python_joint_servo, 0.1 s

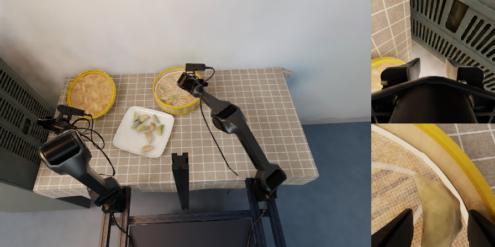R joints 32 151 -133 -37 65 59, 540 -77 53, 52 -30 -80, -27 -95 18, 41. L joints 35 95 -35 -26 -32 72, 319 572 148, 59 69 -41, -17 60 78, 42. Camera -167 14 936, 48 -2 -88, -6 -100 -1
right.servo_j([0.565, 2.630, -2.324, -0.646, 1.131, 1.031])
right.gripper.move(0.041)
left.servo_j([0.610, 1.650, -0.609, -0.457, -0.555, 1.262])
left.gripper.move(0.042)

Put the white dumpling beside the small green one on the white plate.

right.servo_j([0.565, 2.631, -2.326, -0.646, 1.131, 1.031])
right.gripper.move(0.035)
left.gripper.move(0.041)
